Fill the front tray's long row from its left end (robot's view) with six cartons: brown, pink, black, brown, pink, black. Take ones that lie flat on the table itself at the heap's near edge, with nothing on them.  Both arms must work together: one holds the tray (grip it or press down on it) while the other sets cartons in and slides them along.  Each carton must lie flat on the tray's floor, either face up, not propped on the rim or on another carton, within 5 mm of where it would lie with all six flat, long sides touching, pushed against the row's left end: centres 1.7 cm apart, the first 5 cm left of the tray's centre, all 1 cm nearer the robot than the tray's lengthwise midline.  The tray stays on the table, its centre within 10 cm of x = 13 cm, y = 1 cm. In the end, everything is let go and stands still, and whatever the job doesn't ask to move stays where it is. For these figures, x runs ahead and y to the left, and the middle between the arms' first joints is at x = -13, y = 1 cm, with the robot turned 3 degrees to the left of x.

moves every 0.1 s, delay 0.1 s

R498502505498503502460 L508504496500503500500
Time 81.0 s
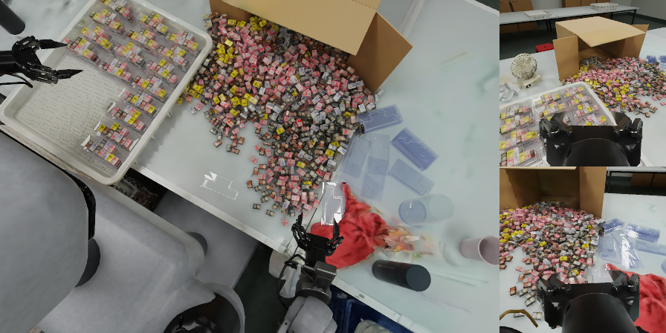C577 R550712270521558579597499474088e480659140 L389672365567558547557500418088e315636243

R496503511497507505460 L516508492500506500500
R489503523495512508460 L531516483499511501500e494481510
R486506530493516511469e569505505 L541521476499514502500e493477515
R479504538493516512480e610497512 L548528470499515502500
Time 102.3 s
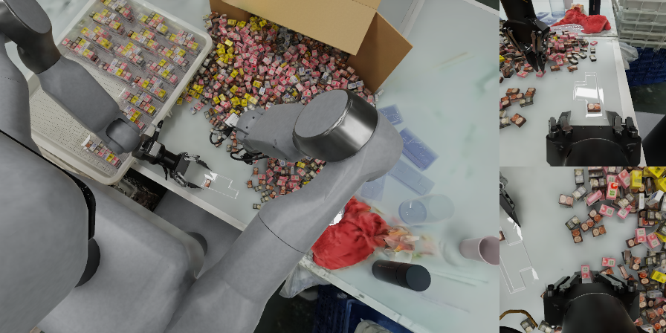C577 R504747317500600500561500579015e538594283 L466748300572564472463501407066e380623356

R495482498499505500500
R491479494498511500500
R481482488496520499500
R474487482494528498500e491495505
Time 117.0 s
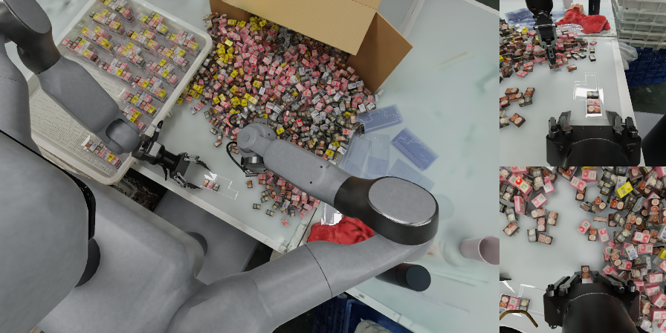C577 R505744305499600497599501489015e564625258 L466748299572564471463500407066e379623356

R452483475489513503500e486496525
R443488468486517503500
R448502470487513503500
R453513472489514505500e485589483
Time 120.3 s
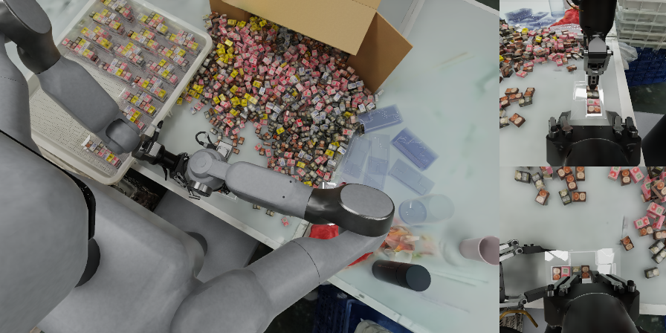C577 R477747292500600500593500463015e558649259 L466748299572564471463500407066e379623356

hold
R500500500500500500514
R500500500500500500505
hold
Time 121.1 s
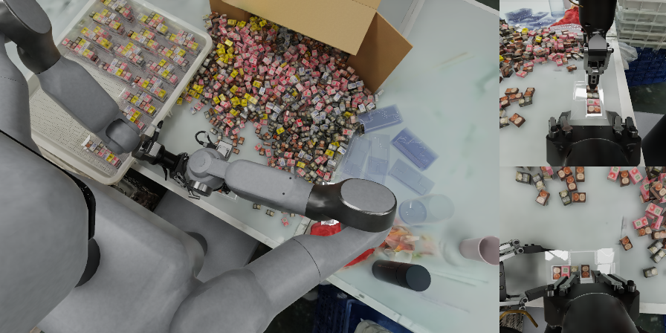C577 R477745292500600500593500463020e560644260 L466748299572564471463500407066e379623356

R516479492500493500500
R532484485500487500506
R542490479500481500506
R553495471500478500500
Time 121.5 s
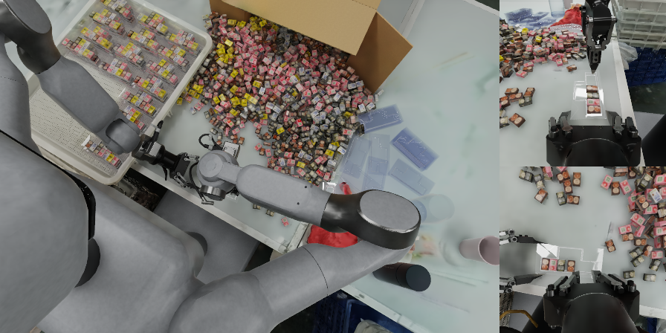C577 R490739286500600500599500483025e566634248 L466748299572564471463500407066e379623356

R557498468500475500500
R561499465499475500500
R559499466499475500500
R557499470499478499500e489405495
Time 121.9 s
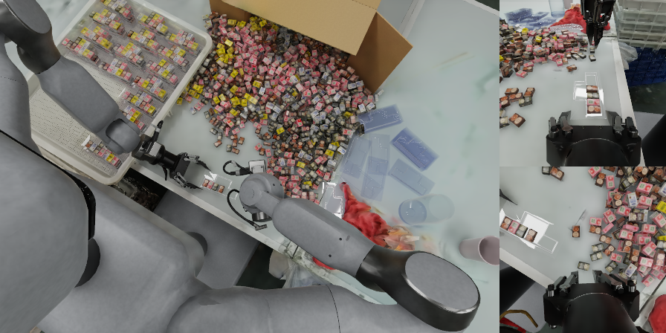C577 R515739273499600502597501526026e571613225 L466748299572564471463500407066e379623356

R558498469498478499500e486426488
R548503476498485498500e490458487
R531509484499493499500
R513509493500496500500
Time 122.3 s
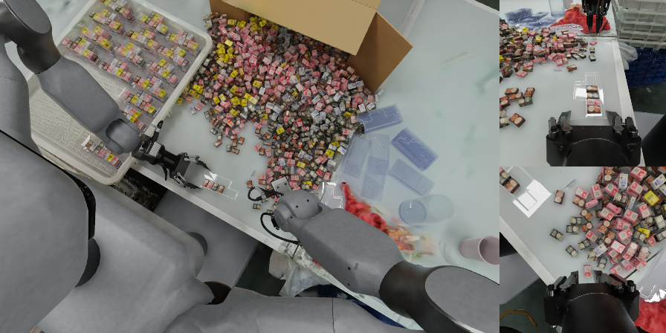C577 R530741266500600500589500546026e569595224 L466748299572564471463500407066e379623356

R505507497e495489522
R500504499e495488523
R503501498
hold
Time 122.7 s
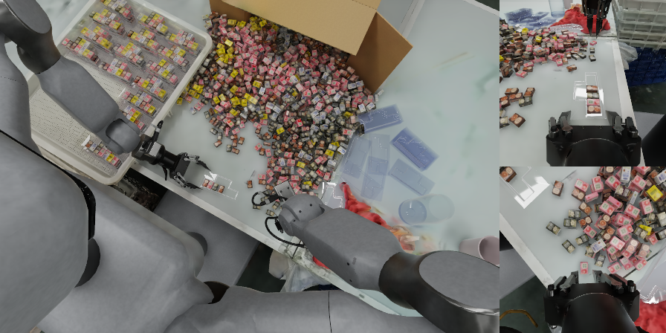C577 R531743265500600500589500546026e568593227 L466748299572564471463500407066e379623356

hold
hold
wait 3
R498503501
R497507503499499500500
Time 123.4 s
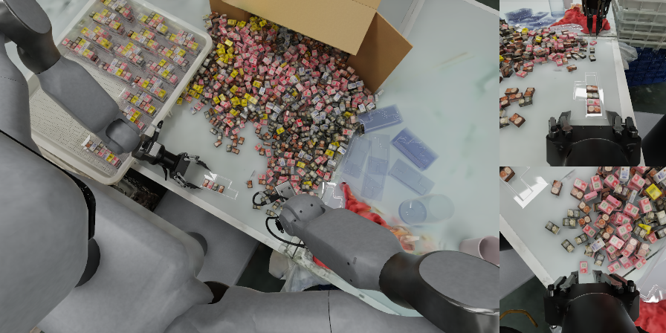C577 R531743265500600500589500545026e567593230 L466748299572564471463500407066e379623356

R498511502e494497531
R500514501e492496534
R502511498
R501507498
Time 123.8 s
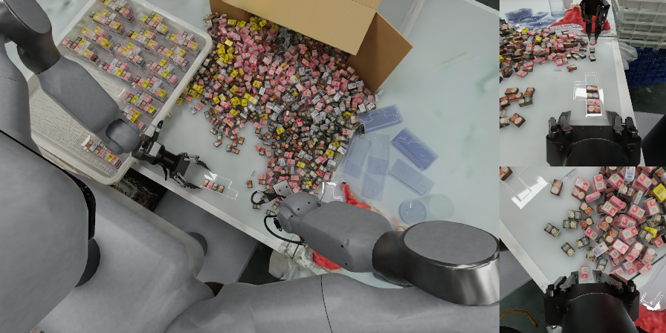C577 R530747266500600499589500546026e565592239 L466748299572564471463500407066e379623356

R500503500500500500485e493494517
R500501500501500500485e491490520
R501499499500499500490
R500499498
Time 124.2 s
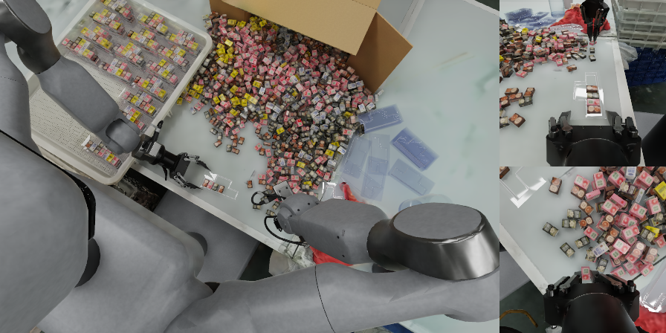C577 R530748266499600500589500546015e563590244 L466748299572564471463500407066e379623356

R500494500
R500488499e493485503
R489482504499505500506e489482509
R480479509497510500500
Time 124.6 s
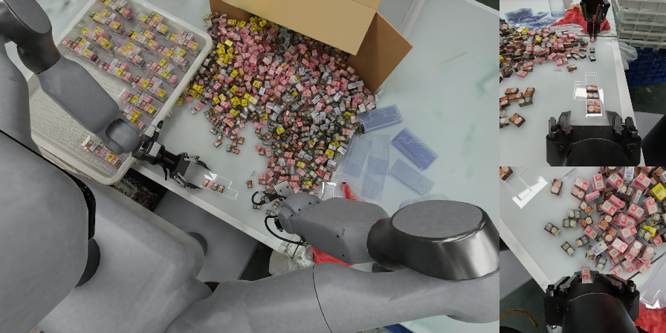C577 R528743267500600498591501541015e561588248 L466748299572564471463500407066e379623356

R461483520494518500500
R448487528492524500500
R436494533491528500500e474511560
R433499536491531499500e470518561
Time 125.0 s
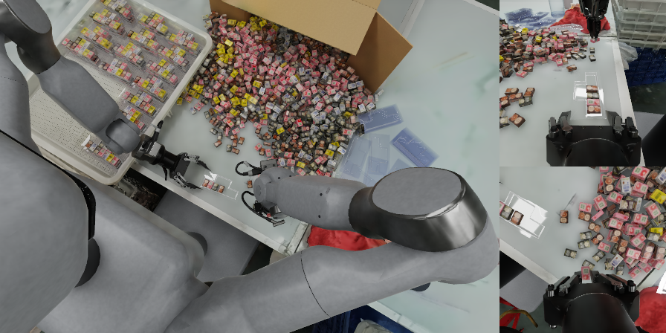C577 R510738275498599487600503508015e558593257 L466748299572564471463500407066e379623356

R435501536491530499500e508564526
R437502535492529500500
R450509526494523502500e532698441
R464513518493524502500e505657456
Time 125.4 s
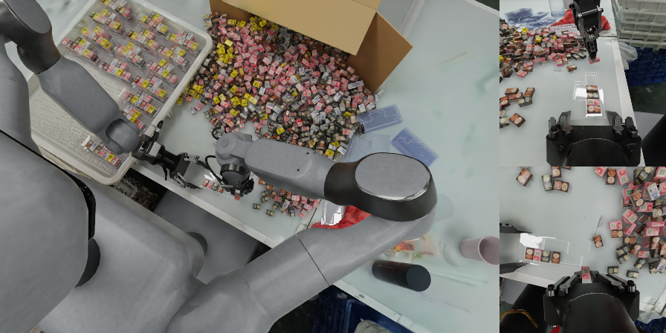C577 R487739287495598480598501480015e559621263 L466748299572564471463500407066e379623356

R483514509494520501500e494592472
R492513501497509502500e495527492
R499505501
hold
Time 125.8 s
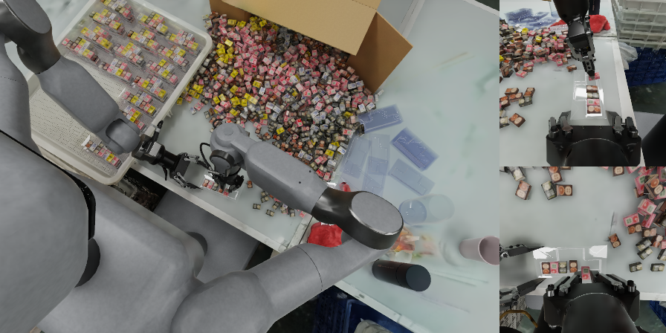C577 R483744289490597476593500463015e560650255 L466748299572564471463500407066e379623356

hold
hold
R500502502
R500504503
R500504503
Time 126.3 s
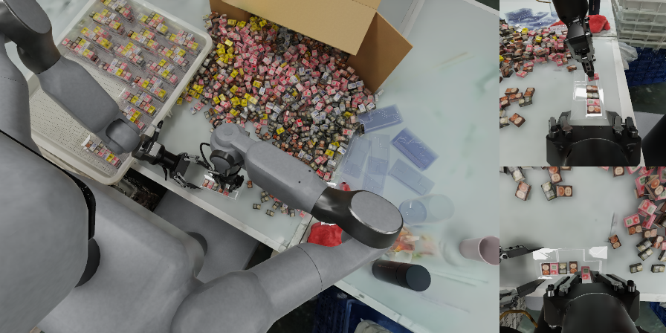C577 R483744290490597476593500463015e560649256 L466748299572564471463500407066e379623356

R499505501e499491508
R500505500e499489508
R503503502
R502502504
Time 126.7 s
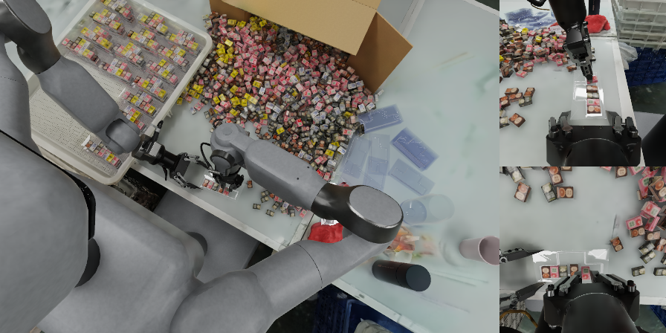C577 R483746290490597476593500463015e560647257 L466748299572564471463500407066e379623356

R500502503501500499500
R499502502503500499500
R498502501509500497500
R497502501513500495500
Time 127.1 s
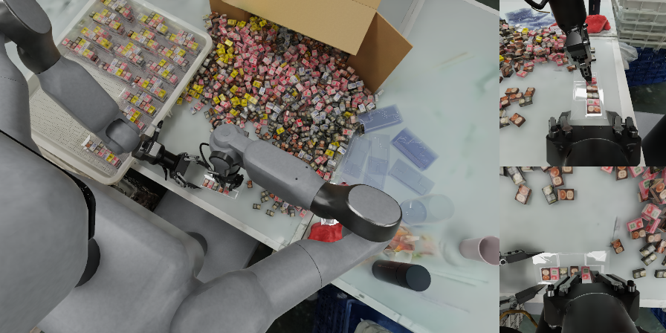C577 R483747291493598482593500463015e560647257 L466748300572564472463501407066e379623356

R495501499514499495500e502497498
R495501498514500495500e501496500
R497500498508499497500
R498499497
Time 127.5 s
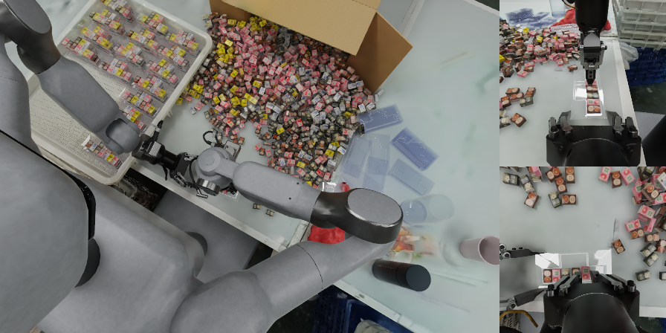C577 R481748291500600500593500463015e561647256 L466748299572564471463500407066e379623356

hold
hold
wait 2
R500500500500500500514
R500500500500500500505
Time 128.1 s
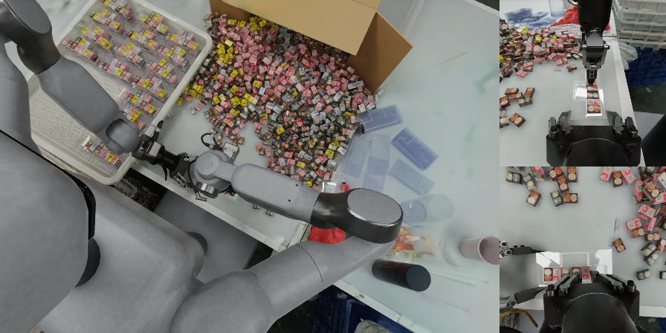C577 R481747291500600500593500464020e561646257 L466748299572564471463500407066e379623356

hold
Re500490506
R500494500e501486507
R500488501
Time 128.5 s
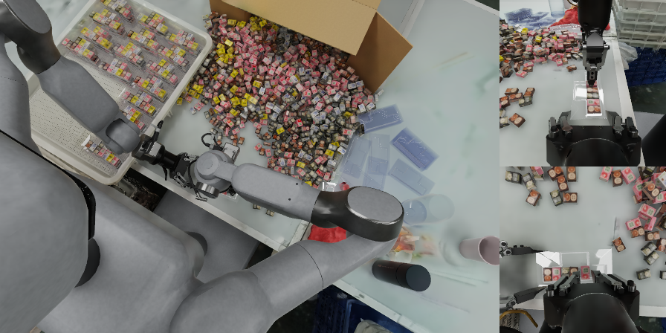C577 R482747291500600500593500464020e562644256 L466748299572564471463500407066e379623356

R512483496500503500500
R525479492500505500500
R545484486500508500506
R559489481500510501506
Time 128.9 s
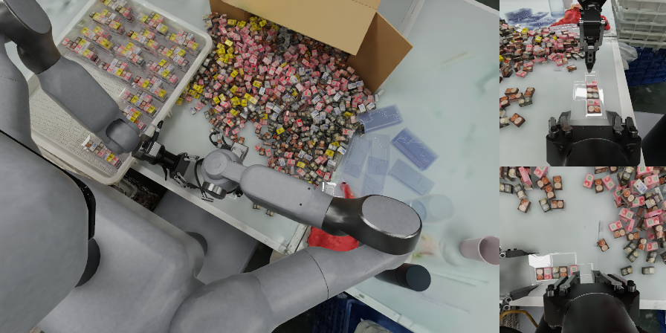C577 R492740288500600500591500458022e567637245 L466748299572564471463500407066e379623356

R566495477500511500500
R565498478500512500500
R548505483500509500500e503494442
R536510490500507500500e499501462
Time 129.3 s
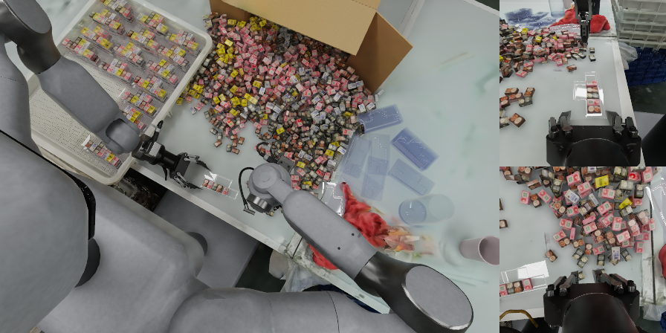C577 R518739280501600500584500445026e573630219 L466748299572564471463500407066e379623356

R515511494500504501500
R505509499
R498505499
R498502500
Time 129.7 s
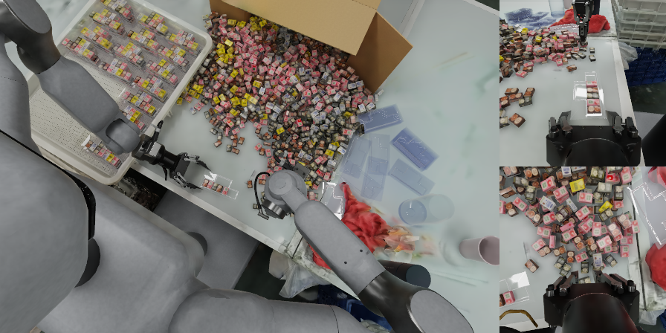C577 R522742278500600500582500442026e572631212 L466748299572564471463500407066e379623356

hold
hold
R499503501500500501495
R499505501500500501495
R500506501
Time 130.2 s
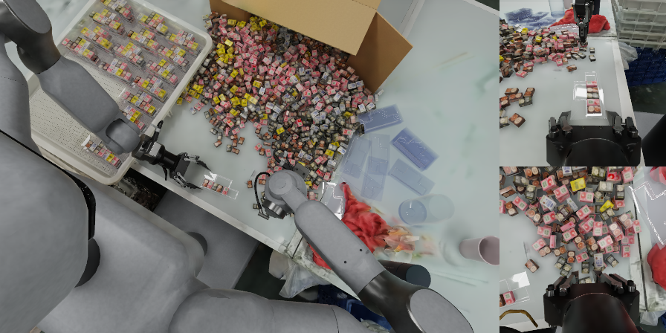C577 R522743278500600500582501442022e572631212 L466748299572564471463500407066e379623356

R500507501
R500504501
R499504500
R499505501
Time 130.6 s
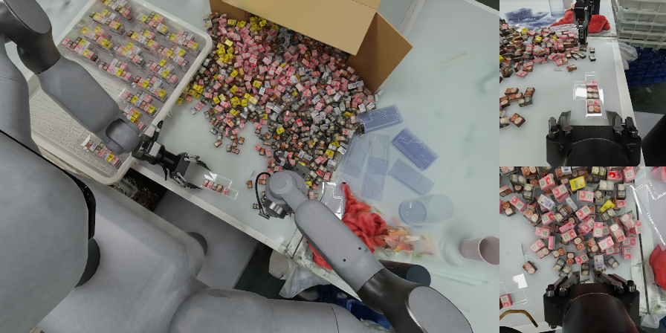C577 R523745279500600500582501443021e572632213 L466748299572564471463500407066e379623356

R499507500
R499507500
R499506500
R499504500
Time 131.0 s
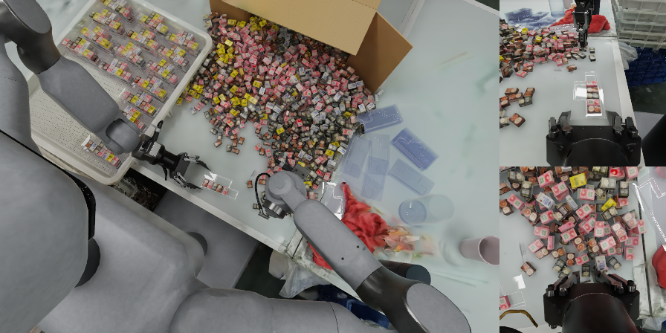C577 R522748279500600500582501443021e572633214 L466748299572564471463500407066e379623356

R499503500
R499501500500500500489
R499500501500500500489
R499500501500500500493
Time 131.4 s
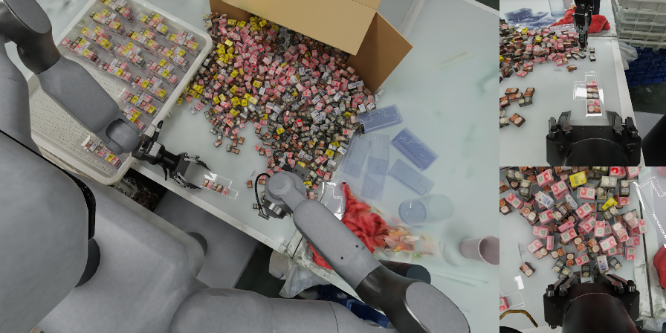C577 R522748279500600500582500443015e572633214 L466748299572564471463500407066e379623356

hold
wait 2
R500494500500500500506
R500488500
R489482503498498501500
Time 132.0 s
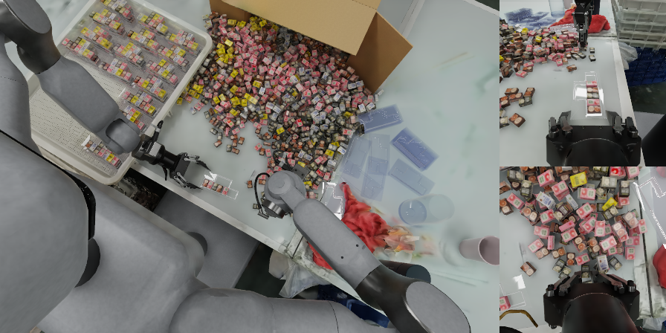C577 R522746279500600500582500442015e572633217 L466748299572564471463500407066e379623356

R478479506496496502500
R459482513494491504500
R446487516491489505500
R443494517490489506500
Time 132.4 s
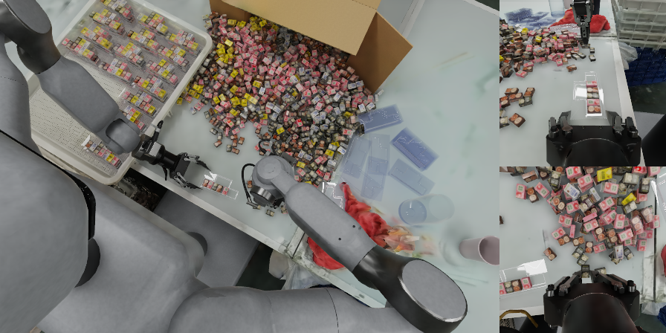C577 R506739281494599489587499451015e571635230 L466748299572564471463500407066e379623356

R445499518490489505500e480529561
R458508514493492504500e479539541
R467515510495495504500
R487513504497498501500
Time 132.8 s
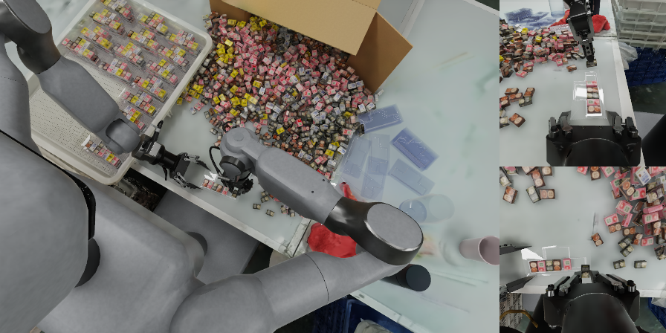C577 R488741287491597477593500463015e564644249 L466748299572564471463500407066e379623356

R495509501
R501505500e501493504
R500502500e501492505
hold
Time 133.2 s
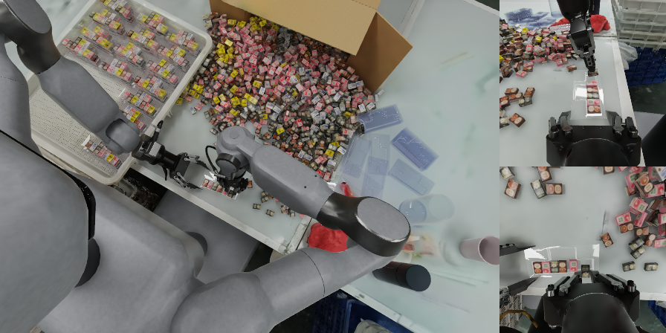C577 R486743287490597476593500463015e562648252 L466748299572564471463500407066e379623356

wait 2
R500502500
R501505500
R500504500
R500504500e500491507
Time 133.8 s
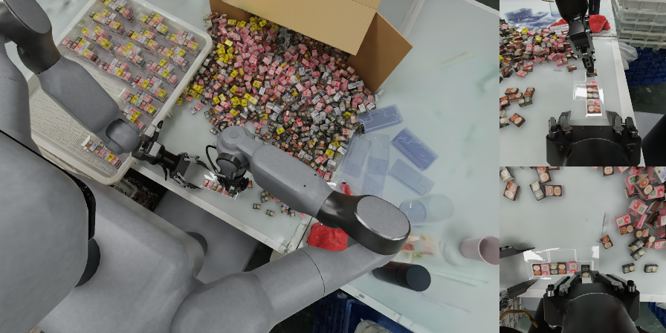C577 R486745287490597476593500463015e562647253 L466748299572564471463500407066e379623356

R500505501e500489508
R503503503
R502502504
R500502503502499500500
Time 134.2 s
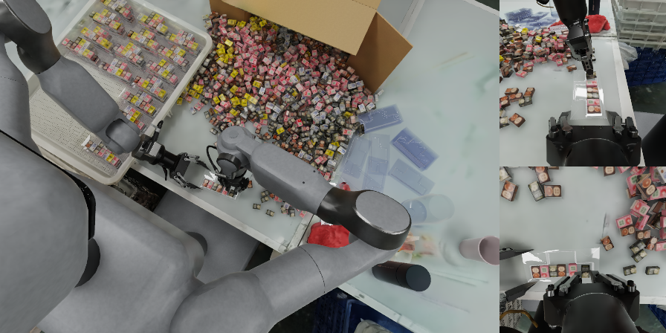C577 R487746288490597476593500463015e562645254 L466748299572564471463500407066e379623356

R499502501504499499500
R498502500509500497500e502497497
R497502500513500495500e503497496
R496501499514499494500
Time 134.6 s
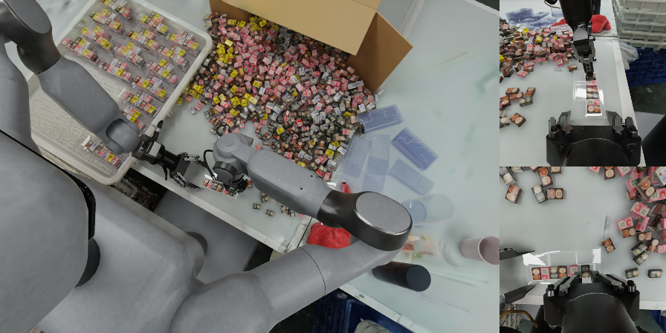C577 R486747289495599488593500463015e563645253 L466748299572564472463500407066e379623356

R496501498514499495500
R496500498508499498500
R497500498
R499500499
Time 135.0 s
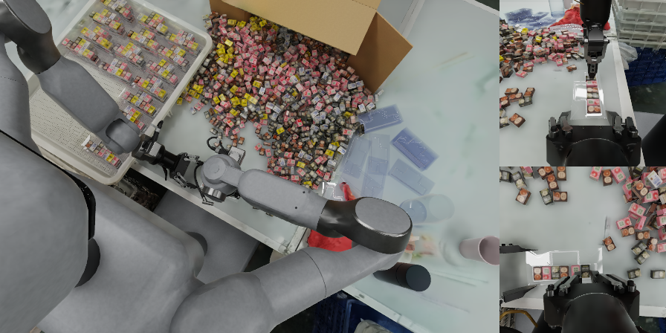C577 R485747289500600500593500464015e563645252 L466748299572564471463500407066e379623356

hold
hold
R500500500500500500514
R500500500500500500505
R500499500502500507500
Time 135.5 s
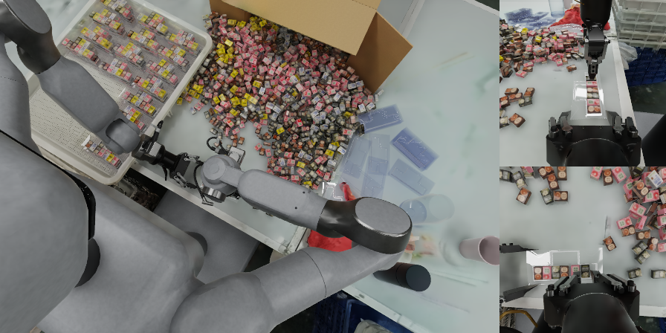C577 R485747288500600500593500464023e565644248 L466748299572564471463500407066e379623356

R500499500505500513500e517489461
R503498499506501515500e517488450
R501497498506500516500
R501498499506501516500
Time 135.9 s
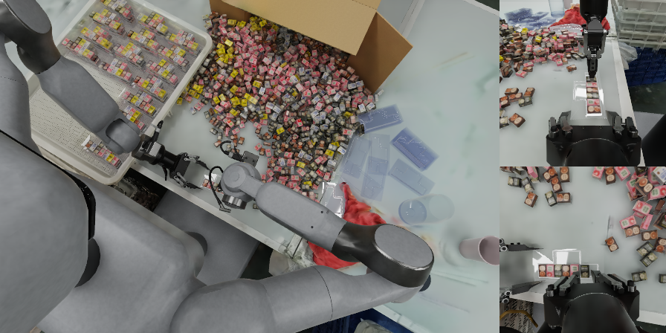C577 R485747289477597509591524466020e569641234 L466748299572564471463500407066e379623356

R501499500506501515500
R501500501503501508500
R500501501
R496500502
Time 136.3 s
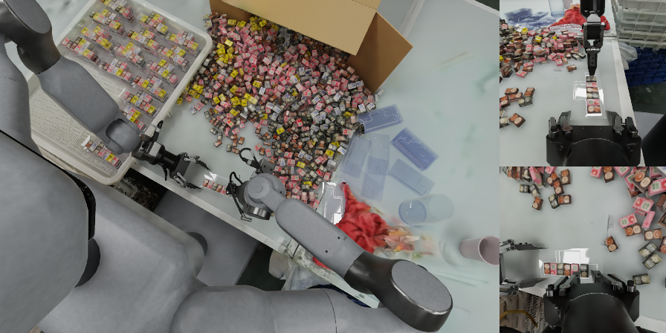C577 R484746289465593514586538466020e571639222 L466748299572564471463500407066e379623356

R497500502
R499500502
hold
hold
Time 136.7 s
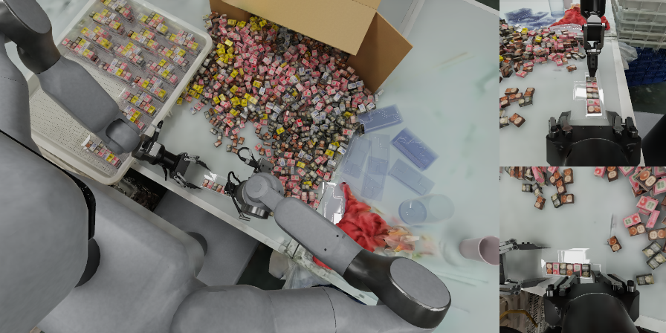C577 R484746289465593514586538466020e571639223 L466748299572564471463500407066e379623356

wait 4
R501499500
R502498499
R503493499 L500500500500500500522
R503489499 L500500500500500500522
R504483499498500495500 L501500500500500500515
R506479497496500490500
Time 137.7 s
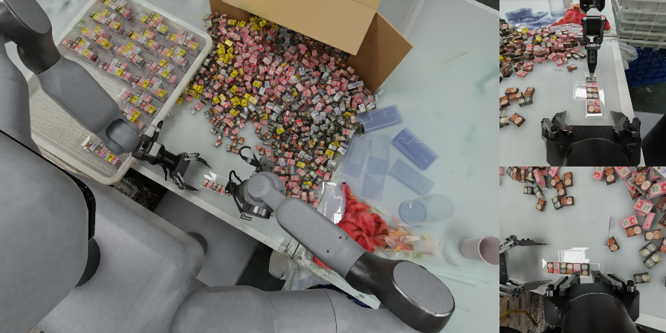C577 R486743288468594512587534464020e571638225 L466749299571564471463500407087e379623356

R504476499496499487500 L498497501
R506477498495499485500 L496493502
R505479499495498485500 L489484504e488481497
R505483499495499486500 L484476506e478473493
